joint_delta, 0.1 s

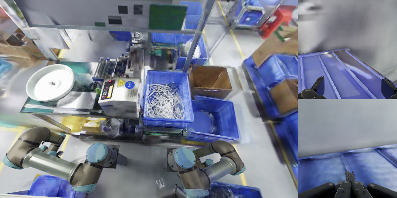R joints -159 -205 -84 22 59 119, -125 -699 138, -47 -22 -86, -8 -95 29, 0. L joints 166 -6 82 -135 -71 -101, -96 771 310, -43 -40 -81, -2 -89 45, 88. Camera -82 -46 1798, 48 2 -88, 5 -100 1

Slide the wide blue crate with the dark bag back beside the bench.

R497503501489502496500 L500500500500500500499
